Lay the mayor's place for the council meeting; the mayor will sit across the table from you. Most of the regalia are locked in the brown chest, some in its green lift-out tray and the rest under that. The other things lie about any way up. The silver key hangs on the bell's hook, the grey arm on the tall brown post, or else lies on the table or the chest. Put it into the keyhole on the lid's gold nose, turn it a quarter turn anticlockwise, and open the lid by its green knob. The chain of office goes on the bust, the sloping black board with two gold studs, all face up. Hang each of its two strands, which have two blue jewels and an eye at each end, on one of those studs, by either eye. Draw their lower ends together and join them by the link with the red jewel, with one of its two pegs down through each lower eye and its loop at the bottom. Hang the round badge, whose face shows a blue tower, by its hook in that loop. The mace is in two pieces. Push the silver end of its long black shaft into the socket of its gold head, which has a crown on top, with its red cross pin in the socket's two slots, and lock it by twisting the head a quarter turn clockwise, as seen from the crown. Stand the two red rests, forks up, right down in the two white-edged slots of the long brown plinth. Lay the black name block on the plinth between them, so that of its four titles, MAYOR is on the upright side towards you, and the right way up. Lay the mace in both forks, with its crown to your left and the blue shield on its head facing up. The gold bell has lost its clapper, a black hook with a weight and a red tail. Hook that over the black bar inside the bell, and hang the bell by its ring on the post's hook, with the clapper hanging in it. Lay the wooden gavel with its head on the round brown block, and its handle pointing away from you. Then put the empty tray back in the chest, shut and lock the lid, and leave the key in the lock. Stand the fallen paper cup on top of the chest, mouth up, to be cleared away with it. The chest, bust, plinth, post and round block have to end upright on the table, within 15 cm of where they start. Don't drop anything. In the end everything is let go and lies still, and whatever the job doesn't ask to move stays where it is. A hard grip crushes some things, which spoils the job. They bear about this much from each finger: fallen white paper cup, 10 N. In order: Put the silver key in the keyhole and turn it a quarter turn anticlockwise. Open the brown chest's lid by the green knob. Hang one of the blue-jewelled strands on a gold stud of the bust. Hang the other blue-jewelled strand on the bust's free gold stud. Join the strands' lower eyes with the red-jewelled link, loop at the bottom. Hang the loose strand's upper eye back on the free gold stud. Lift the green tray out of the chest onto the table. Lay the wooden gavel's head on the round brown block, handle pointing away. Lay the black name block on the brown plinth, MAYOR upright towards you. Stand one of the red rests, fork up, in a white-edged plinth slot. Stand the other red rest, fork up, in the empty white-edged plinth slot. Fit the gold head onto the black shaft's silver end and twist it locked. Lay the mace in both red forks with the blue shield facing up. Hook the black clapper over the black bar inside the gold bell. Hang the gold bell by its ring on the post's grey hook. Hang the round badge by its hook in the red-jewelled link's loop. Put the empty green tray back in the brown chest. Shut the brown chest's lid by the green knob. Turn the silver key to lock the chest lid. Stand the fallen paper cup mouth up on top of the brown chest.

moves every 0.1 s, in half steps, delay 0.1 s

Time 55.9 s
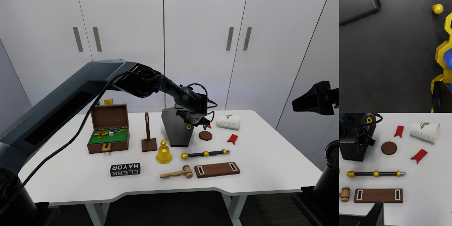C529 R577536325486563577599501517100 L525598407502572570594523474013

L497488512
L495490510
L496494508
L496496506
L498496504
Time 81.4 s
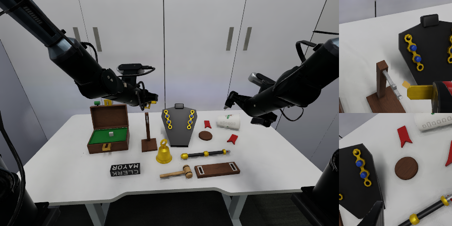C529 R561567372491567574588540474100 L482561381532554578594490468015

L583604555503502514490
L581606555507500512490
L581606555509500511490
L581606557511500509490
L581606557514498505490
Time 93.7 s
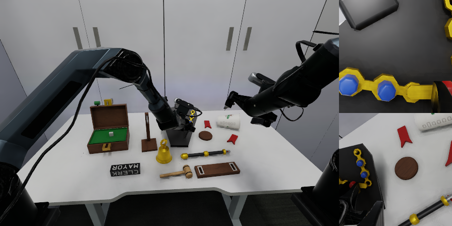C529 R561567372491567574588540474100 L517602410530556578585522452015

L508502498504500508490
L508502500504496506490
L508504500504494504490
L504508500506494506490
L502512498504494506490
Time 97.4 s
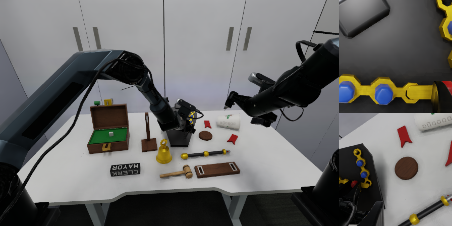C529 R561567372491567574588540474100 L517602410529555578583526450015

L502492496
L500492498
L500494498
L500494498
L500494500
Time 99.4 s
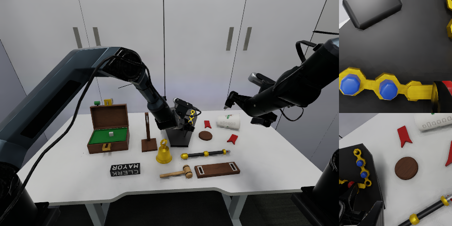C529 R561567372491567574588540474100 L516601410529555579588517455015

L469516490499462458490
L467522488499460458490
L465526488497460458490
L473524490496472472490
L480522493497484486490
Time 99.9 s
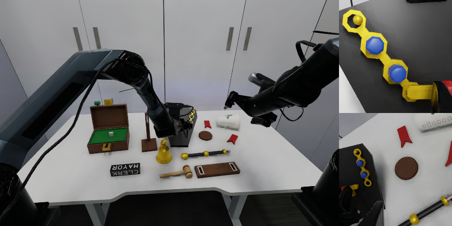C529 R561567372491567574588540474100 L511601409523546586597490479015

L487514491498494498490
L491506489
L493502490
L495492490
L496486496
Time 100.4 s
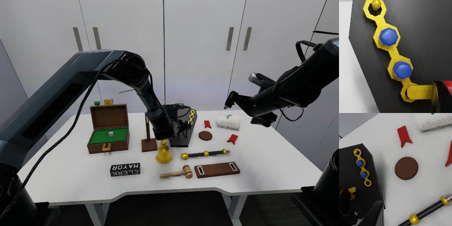C529 R561567372491567574588540474100 L509602407521547586598486484015

L496488500
L496494500
L496502498
L495498486
L495490476
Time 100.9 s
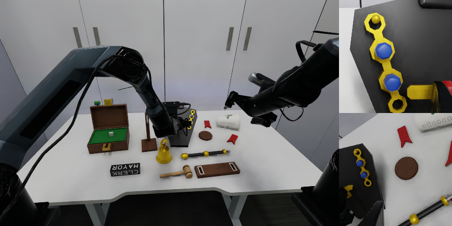C529 R561567372491567574588540474100 L509599408521545587598486484015

L499492478
L501496488
L498502494
L496502496
L496502498
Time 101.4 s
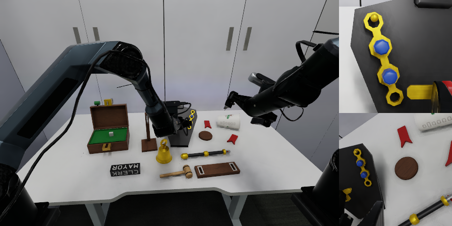C529 R561567372491567574588540474100 L509597405521546586598486484015

L496502498
L498502498
hold
hold
hold
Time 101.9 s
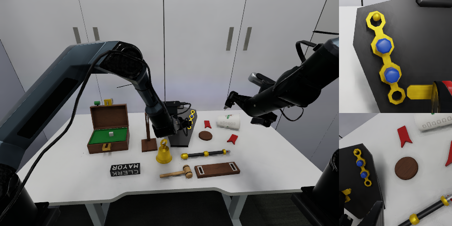C529 R561567372491567574588540474100 L509597405520546586598486484015

hold
R500498500 L491512479499516520490
R500496500502498500500 L484522459500532540490
R500496500 L487532479500530534490
L495534512501518518490
R500496500 L501524522502506506490
L499522514
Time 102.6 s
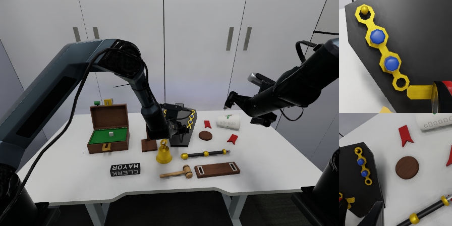C529 R560567372490567574588540476100 L507600401524549583596502471015

R500496500 L500518506
L502514502
R500496502 L502512502
L500512500
L500508500
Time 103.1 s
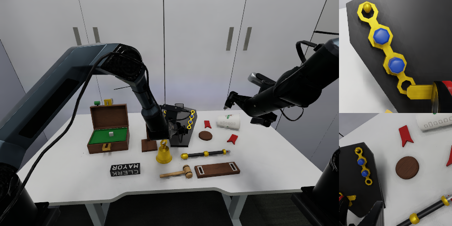C529 R560567372490567574588540476100 L507602403524550584596503471015

hold
hold
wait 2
L498504506500504502490
L495508512500506504490
L497508510500506504490
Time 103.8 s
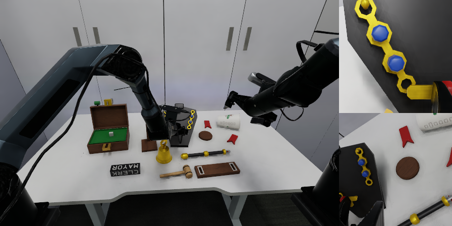C529 R560567372490567574588540476100 L507603403524550583595503470015

L498506506
L500504504
L502504504
L502504506
L500504506
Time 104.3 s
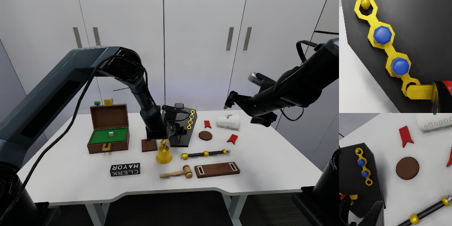C529 R561567372490567574588540476100 L506604405526551582595505468015

L500506506
L500506504
L500504502
hold
hold
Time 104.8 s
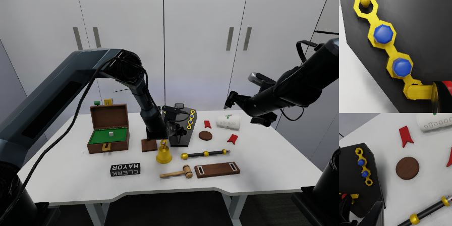C529 R561567372490567574588540476100 L506606406526551582595505468015

hold
L506500500
L512500499500502504490
L522498499500508508490
L530496500499510512490
L534494502499512512490
L534492502499512514490
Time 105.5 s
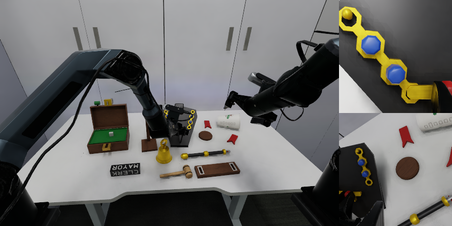C529 R561567372490567574588540476100 L510605407527552581592509463015

L532490506499514514490
L532488506501514514490
L529486510499514514490
L525482514499512514490
L517488509499508510490
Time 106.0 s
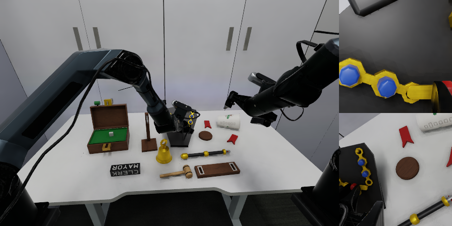C529 R561567372490567574588540476100 L516603409530554579587519454015

L508492504
L502496500
hold
L502496500
L502496500
L502496500
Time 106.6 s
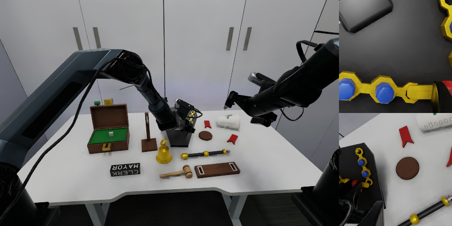C529 R561567372490567574588540476100 L517602410530555578584523451015

hold
hold
hold
L500496500500502502490
L500496500
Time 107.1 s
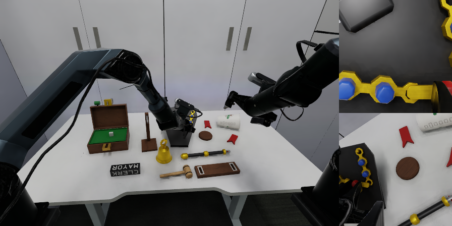C529 R560567372490566574588540476100 L517602410530556578585522451015

L502496500502502504490
L506498498504498504490
L506498500506496504490
L504498500508494506490
L500502502508494506490
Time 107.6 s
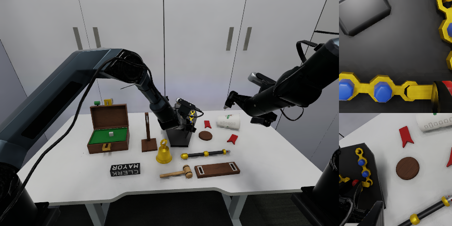C529 R560567372490566574588540476100 L518601410529556578584524452015

L498506502508494508490
L498510500506494506490
L498510500506494506490
L498510500506494506490
L498510500506494508490
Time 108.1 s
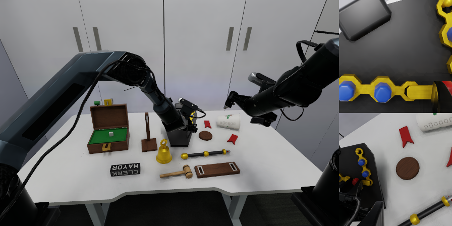C529 R560567372490566574588540476100 L518601410524554581585528456015

L498510500506494508490
L498508500508494508490
L498510500508494508490
L498510500508494508490
L496510500506494508490
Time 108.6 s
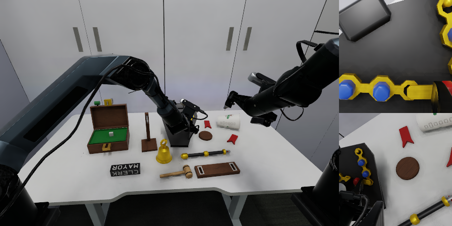C529 R560567372490566574588540476100 L519601410519552583586533460015

L494510500504496506490
L494512500
L494512500
L494512500
L494510500
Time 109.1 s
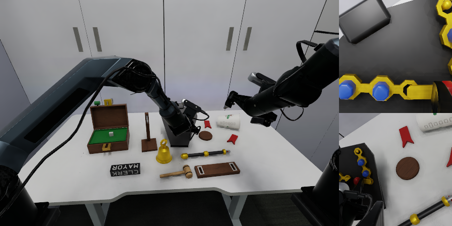C529 R560567372490566574588540476100 L519601411517551585586535462015

L494508500
L496506500
hold
hold
hold
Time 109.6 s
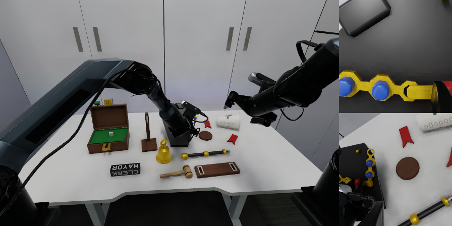C529 R560567372490566574588540476100 L518603410516551585585536462015

hold
hold
hold
hold
hold
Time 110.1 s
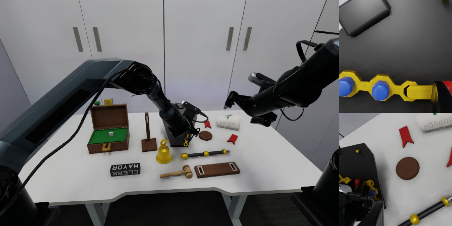C529 R560567372490566574588540476100 L518603410516551585585536462015

L492502498499484484490
L484506493500468468490
L478506493501458456490
L474508492499454454490
L472508496499456456490
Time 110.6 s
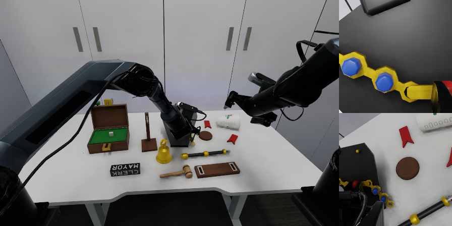C529 R560567372490566574588540476100 L516603410510549586595521477015

L472506498501458458490
L482502501502472472490
L492500502503486484490
L498500500502496494490
hold
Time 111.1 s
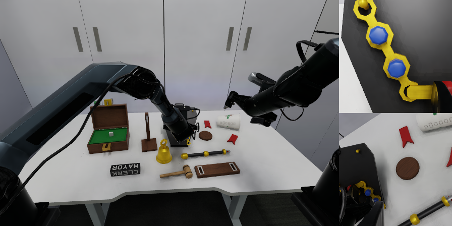C529 R560567372490566574588540476100 L512604409502548587600501497015

hold
hold
hold
hold
hold
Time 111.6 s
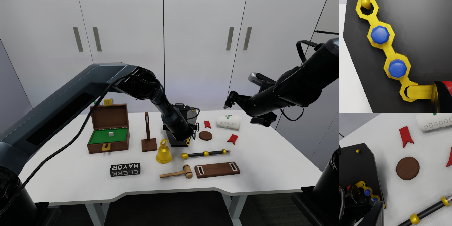C529 R560567372490566574588540476100 L512604410502548588600500498015

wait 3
L498502500500500502490
L496502500500502504490
L496504498499508510490
L494504498499514516490
L494504496499518520490
L492504498499518520490
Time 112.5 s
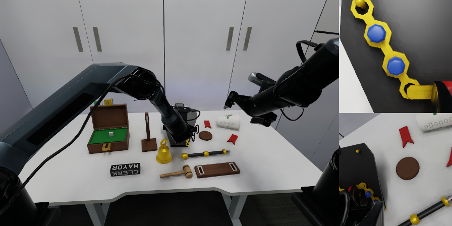C529 R560567372490566574588540476100 L512605409503547588600505493015

L492504498499518520490
L494504498499518518490
L492504498499518520490
L492504498497518520490
L492504498497518520490
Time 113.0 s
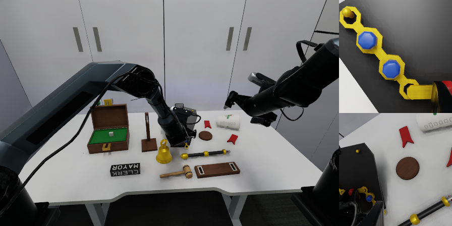C529 R560567372490566574588540476100 L511606408508547588596519481015

L492504498497518518490
L492502500497514512490
L494500502496508506490
L494500502
L494498502
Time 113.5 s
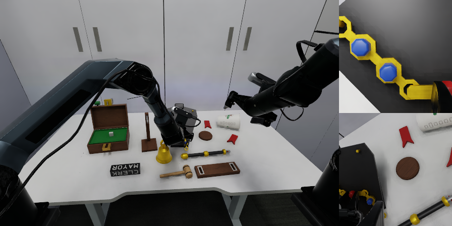C529 R560567372490566574588540476100 L510607407512548587592528471015

L494498502
L496498502
L498498502
L498498502
L498498502
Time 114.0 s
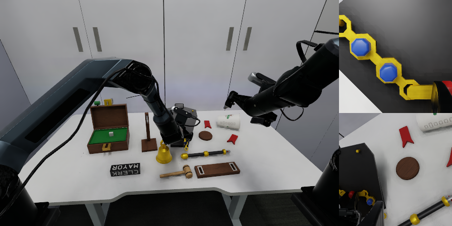C529 R560567372490566574588540476100 L510607407513550586591528470015

hold
hold
L498498502502498500514
L498498502502498500514
L498498502502498500511
hold
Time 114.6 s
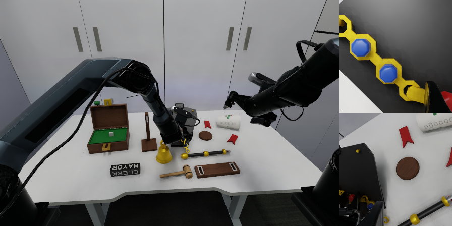C529 R560567372490566574588540476100 L510607407513550586591528470027

hold
hold
hold
L503494488
L503490476
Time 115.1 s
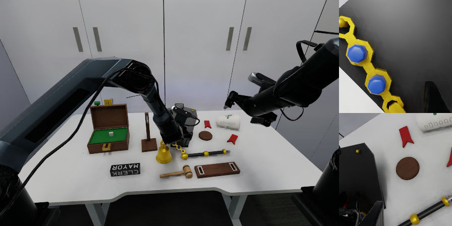C529 R560567372490566574588540476100 L509607407512549586591528471028

L499476454498500498500
L494464438496498494500
L486444471482482461500
L477430509468464430500
L478430533459454409500
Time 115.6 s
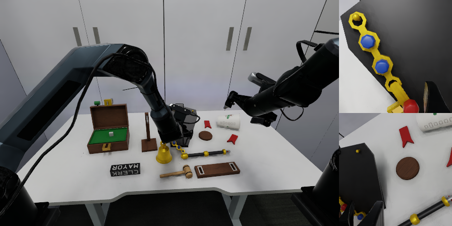C529 R560567372490566574588540476100 L508599400513552585595518475028

L476440539454450403500
L482456533450450403500
L492460532448452403500
L500462530446454403500
L502462532446454403500
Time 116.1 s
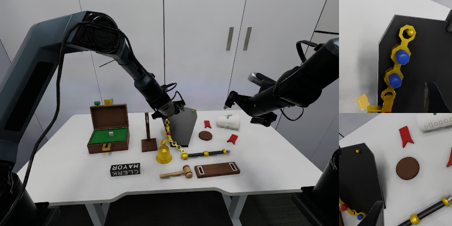C529 R560567372490566574588540476100 L503587409522565573586453517028

L504462530444454402500
L504460530442456404500
L504456528440458404500
L504452528438460406500
L501448524434464406500
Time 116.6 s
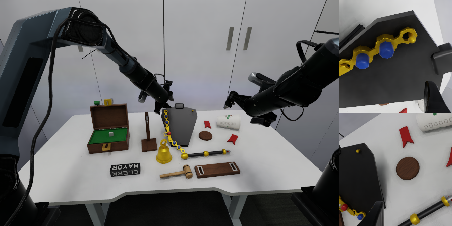C529 R560567372490566574588540476100 L502579417544569558528428564028

L497450522429466408500
L489446513425472409500
L482440507421474409500
L490460497444486439500
L502482492470496466500
